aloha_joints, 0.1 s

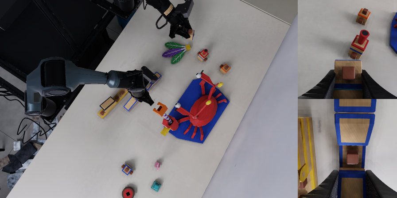R joints 44 122 -80 3 54 -40, 295 -34 38, 0 2 -100, 99 -16 0, 31. L joints -7 79 -22 -23 -17 4, 331 304 109, 78 8 -62, 22 -97 15, 31. Camera 453 -195 964, -12 18 -98, 84 55 0
[-0.123, 1.372, -0.375, -0.404, -0.289, 0.065, 0.31, 0.773, 2.123, -1.404, 0.059, 0.934, -0.707, 0.31]

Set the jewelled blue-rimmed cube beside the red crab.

[-0.147, 1.515, -0.440, -0.204, -0.475, 0.020, 0.00, 0.773, 2.123, -1.404, 0.059, 0.934, -0.707, 0.00]
